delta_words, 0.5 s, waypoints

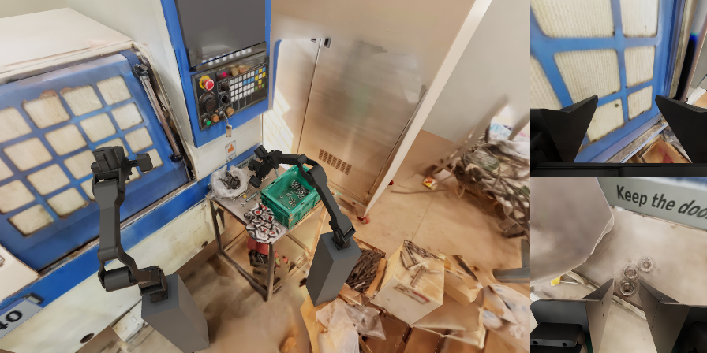R -59 1028 967, -49 86 14, 38 7 92, 34. L -517 633 704, -26 32 91, 96 -1 27, 86. Camera 1047, 0 72 70, 100 0 0

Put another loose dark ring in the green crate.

R down 6 tipaway 0 close 29 L right 0
